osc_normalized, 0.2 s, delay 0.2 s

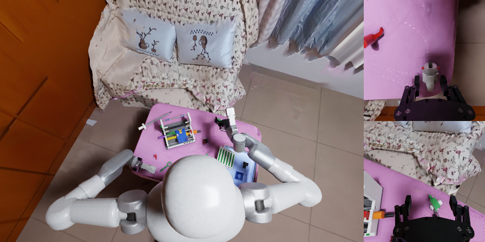R 466 -235 226, 82 9 -57, 12 -99 2, 69. L 240 320 45, 1 -1 -100, -91 41 -1, 38. Camera 46 33 1262, 37 -1 -93, -7 -100 -2

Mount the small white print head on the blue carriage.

[0.000, 0.000, 0.000, 0.000, 0.000, 0.000, -1.00, -0.003, -0.001, -0.022, 0.000, 0.000, 0.000, -0.06]
